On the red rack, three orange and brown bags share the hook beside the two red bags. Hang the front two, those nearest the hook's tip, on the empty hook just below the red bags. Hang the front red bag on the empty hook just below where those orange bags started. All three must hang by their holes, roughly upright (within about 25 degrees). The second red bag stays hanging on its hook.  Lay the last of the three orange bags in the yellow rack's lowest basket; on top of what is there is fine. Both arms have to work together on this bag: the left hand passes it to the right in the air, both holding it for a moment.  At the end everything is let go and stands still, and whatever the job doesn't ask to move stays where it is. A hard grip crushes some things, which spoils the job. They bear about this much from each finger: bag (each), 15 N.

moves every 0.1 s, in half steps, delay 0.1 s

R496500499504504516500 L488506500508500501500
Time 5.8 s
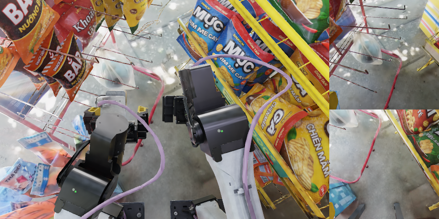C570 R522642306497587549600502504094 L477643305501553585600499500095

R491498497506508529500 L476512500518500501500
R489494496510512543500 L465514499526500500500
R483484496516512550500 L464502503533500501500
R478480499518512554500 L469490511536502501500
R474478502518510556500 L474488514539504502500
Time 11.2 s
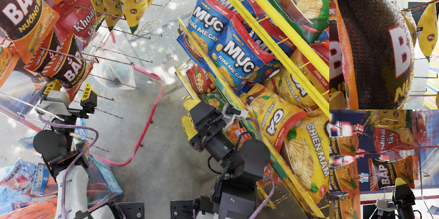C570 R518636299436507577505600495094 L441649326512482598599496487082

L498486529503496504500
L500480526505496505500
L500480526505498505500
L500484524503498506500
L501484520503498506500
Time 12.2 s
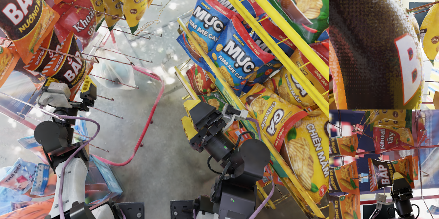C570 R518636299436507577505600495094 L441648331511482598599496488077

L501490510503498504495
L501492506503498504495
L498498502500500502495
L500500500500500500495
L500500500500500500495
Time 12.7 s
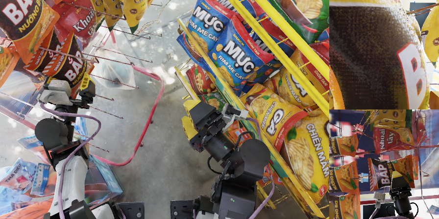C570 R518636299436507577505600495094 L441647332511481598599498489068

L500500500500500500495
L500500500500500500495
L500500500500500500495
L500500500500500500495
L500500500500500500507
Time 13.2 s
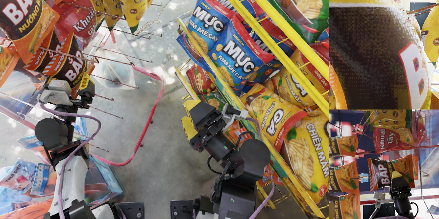C570 R518636299436507577505600495094 L441647332511481598599498489066

hold
hold
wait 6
L512494496499500494500
L523488493498500488500
L538484486495500479500
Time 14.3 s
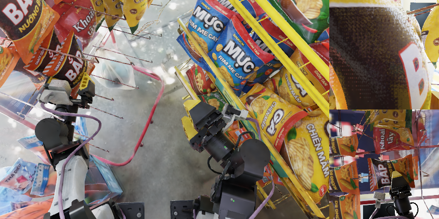C570 R518636299436507577505600495094 L442647333510481598599498489066

L546480481494500473500
L549484478493500465500
L545494479490498457500
L540506482483496452500
L539510480480496448500
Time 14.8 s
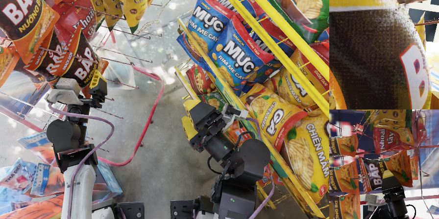C570 R518636299436507577505600495094 L452640330509480597598483487066

L539508480478498449500
L537504478478498449500
L533498479478498451500
L533490479481498452500
L531488479481500456500
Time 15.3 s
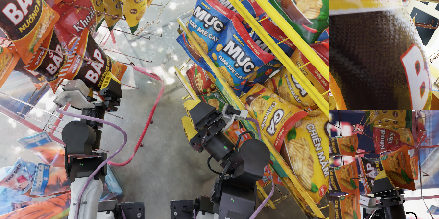C570 R518636299436507577505600495094 L463638326506489599588454489066

L531490477482500460500
L539490474483502466500
L544490471486502472500
L539492474489500479500
L531492477491498483500
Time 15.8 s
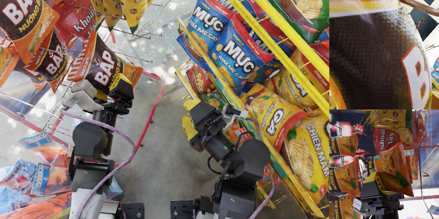C570 R518636299436507577505600495094 L473634322509496600578438490066

L523494480492496487500
L517492481495496491500
L514488484497496492500
L506488487499496494500
L504488487501496494500
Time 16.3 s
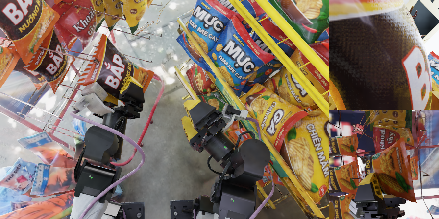C570 R518636299436507577505600495094 L478634320509500600576435493066

L504488487501498494500
L508486487501498494500
L512486486501500494500
L508486487501500494500
L502488490501498494500
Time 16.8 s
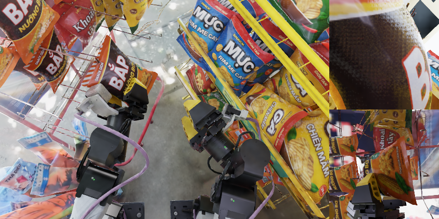C570 R518636299436507577505600495094 L480633319508500600575435494066

L497490492501498494500
L497490492
L497490492
L497490492
L497492494
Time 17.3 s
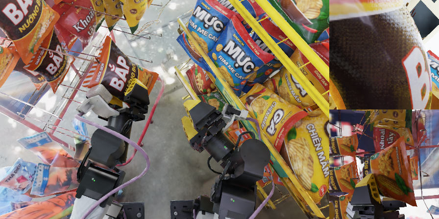C570 R518636299436507577505600495094 L480633318508501600575434495066

L499492496
L500496500
hold
hold
L500478500
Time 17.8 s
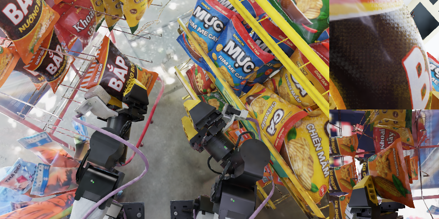C570 R518636299436507577505600495094 L480632318507500600574433494066

L500456500
L502438500
L504436501
L512452498
L518468497494502503500
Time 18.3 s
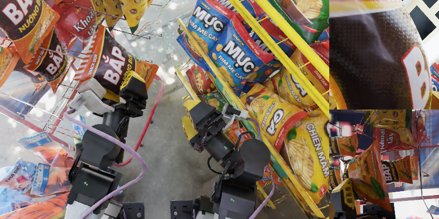C570 R518636299436507577505600495094 L480620317508496600573432492066

L537504490490502503500
L551528486490500503500
L553560500491496505500
L541580518493490505500
L529600534495484507500
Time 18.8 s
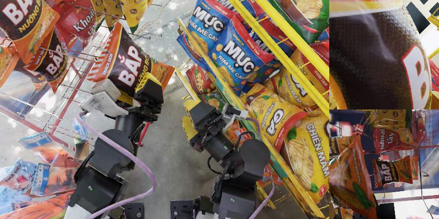C570 R518636299436507577505600495094 L490617313513497599572432489066

L516572528499486504500
L513566530500488502500
L505560536504488501500
L506566540506488501500
L507562535505492503500
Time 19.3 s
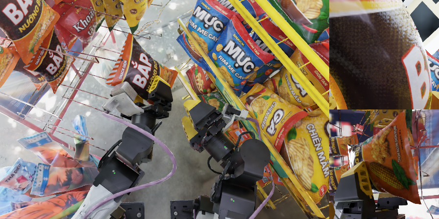C570 R518636299436507577505600495094 L494633320505501600575434497066

L505564536505492503500
L501560536507492503500
L502572542505490503500
L499564533503492506500
L495562533505490505500
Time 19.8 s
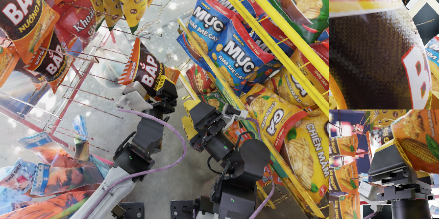C570 R518636299436507577505600495094 L498647327502502600576435500066

L491560536507488505500
L490576542505488505500
L489566532503490506500
L486564528503488506500
L489558532507488503500
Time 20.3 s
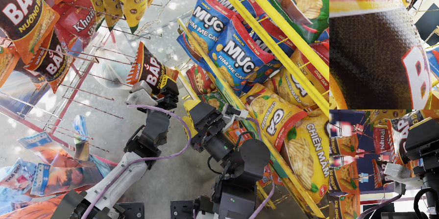C570 R518636299436507577505600495094 L499660335497503600577437504066

L488574538505486505500
L486564530501488506500
L486552530503484506500
L489534532505482503500
L491538538503482504500
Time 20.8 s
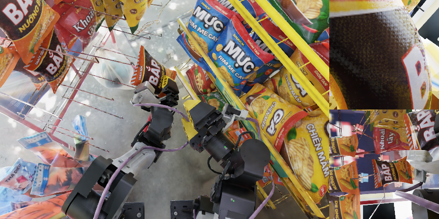C570 R518636299436507577505600495094 L499673342489502599578438510066

L491540532501484504500
L487536524499484504500
L489530518499486504500
L482524515499490504500
L480522513499494504500
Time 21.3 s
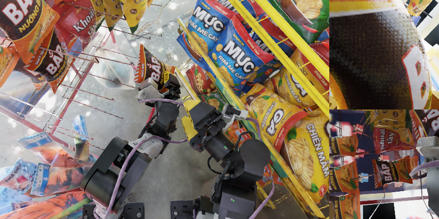C570 R518636299436507577505600495094 L500678347482502598577439516066

L475522512
L474522514
L478524513
L482524513
L489522510
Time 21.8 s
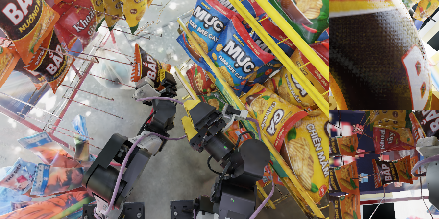C570 R518636299436507577505600495094 L496679349479502598577438518066

L493520507
L495518505
L494518503
L494520503497502505500
L494518501
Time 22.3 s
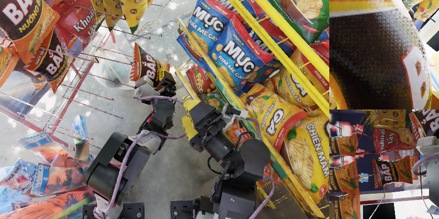C570 R518636299436507577505600495094 L496679350479502598577438518066

L496512501
L498508498
L497506496
L497506496
L497508496
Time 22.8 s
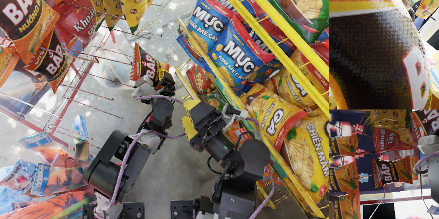C570 R518636299436507577505600495094 L495681351480502598578439517066

L497506496
L498504498
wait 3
L493504505
L485508510
L482512515
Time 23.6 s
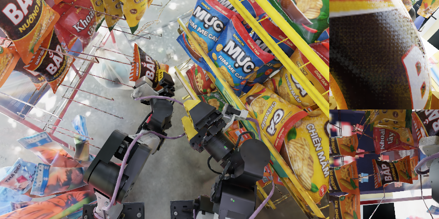C570 R518636299436507577505600495094 L494682351479503598578440518066

L484510517
L492504513
L496498513
L496494515
L494494515
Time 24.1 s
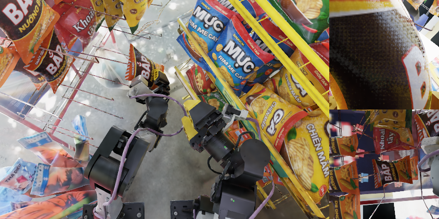C570 R518636299436507577505600495094 L490685353479504598578441520066

L498496510
L501496508
L505494505
L505494505
L505494505
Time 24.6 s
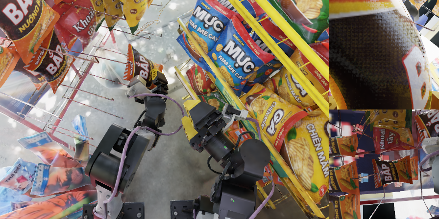C570 R518636299436507577505600495094 L489686353479504598578440519066

L505494505
L505492505
L505492505
L505494505
L505494505
L505492505
L505494503
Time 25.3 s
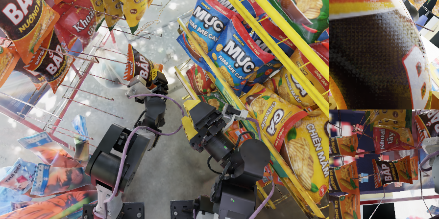C570 R518636299436507577505600495094 L489686354479503598578440519066

L503494504
L502494502
L502496502
hold
hold
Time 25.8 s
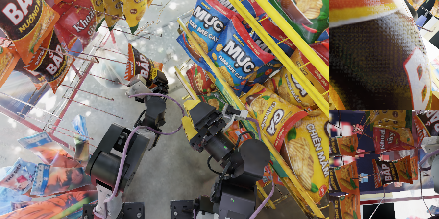C570 R518636299436507577505600495094 L490686354479503598578440518066

L496510501
L492522499
L467534507500500514500
L441544511500498526500
L445536508500498526500
L442532507500498528500
L448524506502502530500
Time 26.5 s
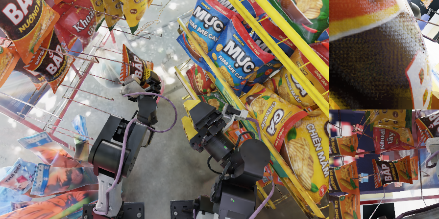C570 R518636299436507577505600495094 L482692357478501598583448519065

L450526505502502530500
L446528504502500528500
L470514500503502520515
L489502496504502512515
L501498494503502506509
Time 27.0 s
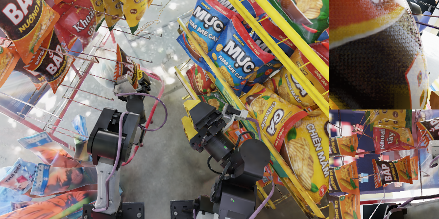C570 R518636299436507577505600495094 L473697359479497598590461518075

L503502493
L501506494
L499508494
L504510471492494499500
L507512450488492498500
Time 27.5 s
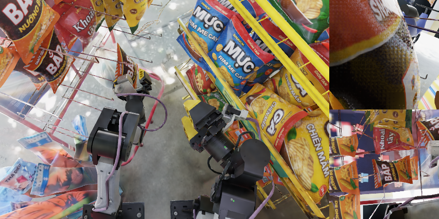C570 R518636299436507577505600495094 L473696359481495598591463516080

L511508428477484495500
L522488420474478492500
L528474419470470490500
L526480419466464489500
L503480400465470495500
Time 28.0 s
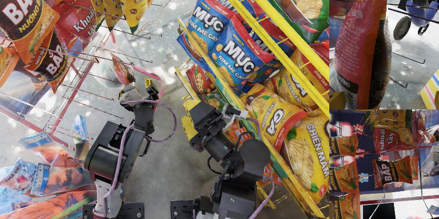C570 R518636299436507577505600495094 L481693348476507597589463525080

L480474380464476503500
L453454374475486512500
L444436381488496516500
L434428399497504521500
L434426413500512524500
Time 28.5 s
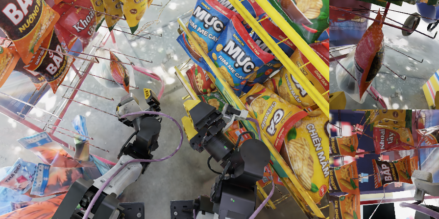C570 R518636299436507577505600495094 L479677328471514595587463532080

L429418446504520528500
L421418471507524531500
L418438494503528534500
L428456507501534534500
L441474509500538530500
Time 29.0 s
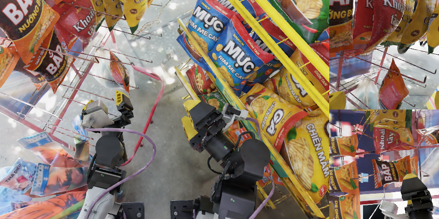C570 R518636299436507577505600495094 L459656319475498597593472524080

L452472505506542523500
L478470501509540517500
L477472497513538516500
L469472493519536517500
L464472489520530515500
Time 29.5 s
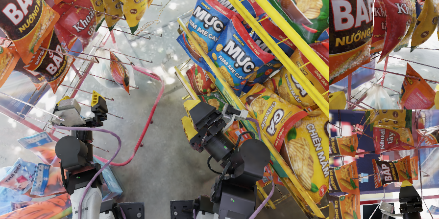C570 R518636299436507577505600495094 L442655319490495599598483509080

L461478484521530517500
L471480482521532517500
L468486478521528517500
L481484481518526515500
L494478489518524513500
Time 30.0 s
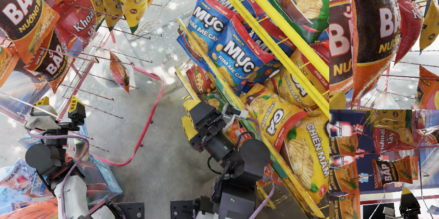C570 R518636299436507577505600495094 L429657317500488599599489499080

L497474496516520512500
L494474503516516510500
L488474504513512508500
L488476502511508504500
L486480502510506502500
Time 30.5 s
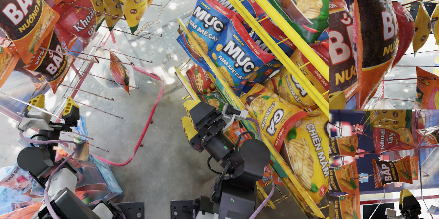C570 R518636299436507577505600495094 L427657318511482598599495488080

L486482502509506503500
L482488503508506501500
L486486500506504499500
L494486499
L497486496
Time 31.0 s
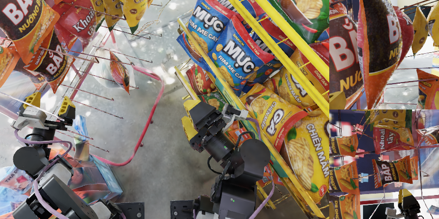C570 R518636299436507577505600495094 L425656319516478596599499483080

L495488497
L494490499
L494492499
L494494499
L496496499
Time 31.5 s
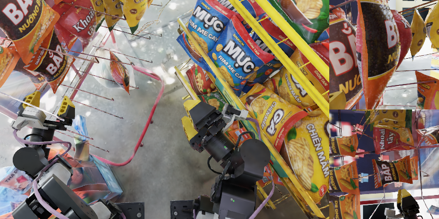C570 R518636299436507577505600495094 L425655318517477596598499482080

L496496499
L496496499
L498496500
hold
hold
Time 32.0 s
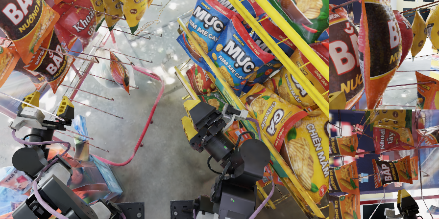C570 R518636299436507577505600495094 L424655318516477596598498483080

hold
hold
hold
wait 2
L500494530
L499488559
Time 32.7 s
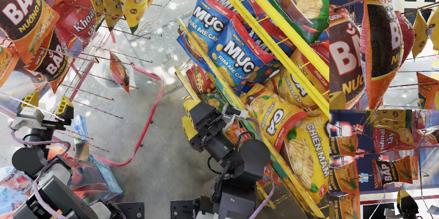C570 R518636299436507577505600495094 L423654319515477596599497484080

L496488567
L498504569
L495518563493496495500
L499518559493496497500
L497516547493496497500
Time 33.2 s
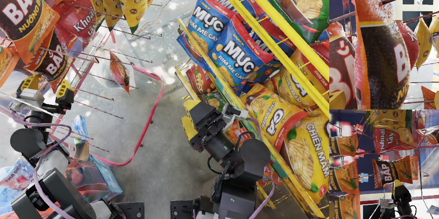C570 R518636299436507577505600495094 L425649330517475595598499482080

L498516539494496499500
L497518535494496499500
L499518535494498499500
L500516530
L500514526
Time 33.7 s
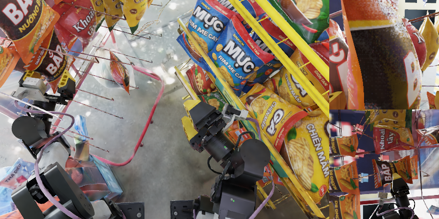C570 R518636299436507577505600495094 L425649336515476596599498484080

L502518524
L502520526
L501520522
L501520518
L500520514
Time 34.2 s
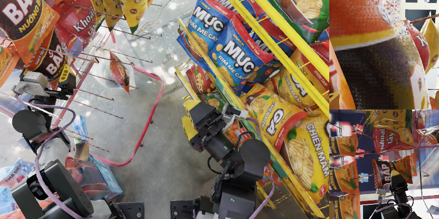C570 R518636299436507577505600495094 L425648340515476596599498485080

L502520512496502499495
L502520512496502499495
L503520510496502501495
L503520510496502501495
L503516508498502500495
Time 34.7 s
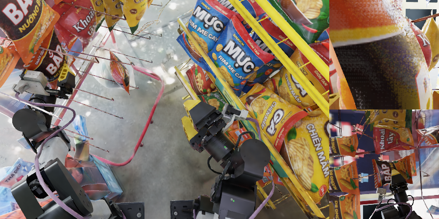C570 R518636299436507577505600495094 L425649341515477596599498485074

L501510504498500500495
L502502502500500500495
L502496500502500502495
L502496498502500502495
L500496498502500502495
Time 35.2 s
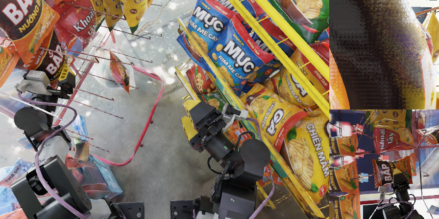C570 R518636299436507577505600495094 L425651341515478596599497484066

L500496498502500500495
L500496498502500502495
L500498498500500500507
hold
hold
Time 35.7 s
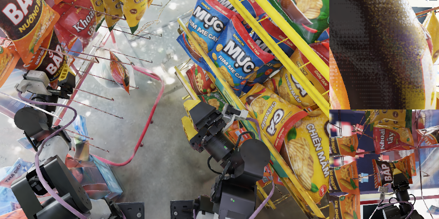C570 R518636299436507577505600495094 L425651341515478596599497484066

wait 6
L514492496499500496500
L523486493499498490500
L542480486497494482500
L558478479496492474500
L561482477495488466500
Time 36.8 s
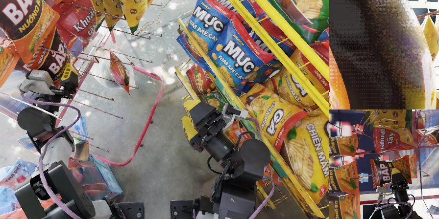C570 R518636299436507577505600495094 L430648340514477596599495485066

L557488477492486461500
L554496480490482457500
L552498480487482453500
L554498480487482453500
L554498480485482454500
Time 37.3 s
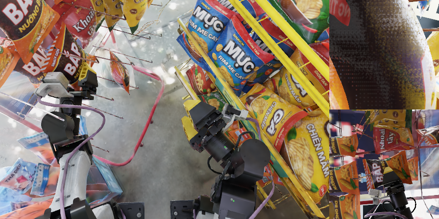C570 R518636299436507577505600495094 L444642336503477597596474491066

L553500478483484456500
L551502478482486458500
L551502474478492461500
L548498473474496463500
L552490468473498468500
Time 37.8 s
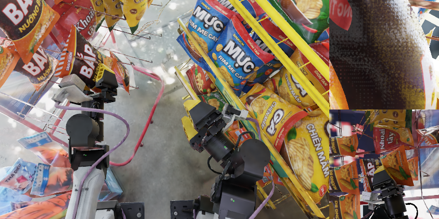C570 R518636299436507577505600495094 L458638331493485599588452499066

L557488463474502472500
L542496471479500479500
L540494470482502485500
L538494472484502486500
L538490472484502488500
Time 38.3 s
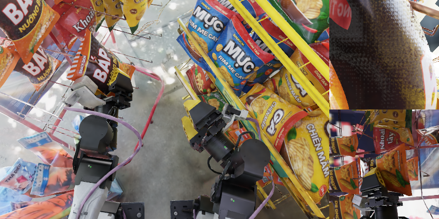C570 R518636299436507577505600495094 L469635325496498600580440502066

L533490475488502490500
L525494478489500494500
L520496483491500493500
L516492483493498495500
L508492489497498494500
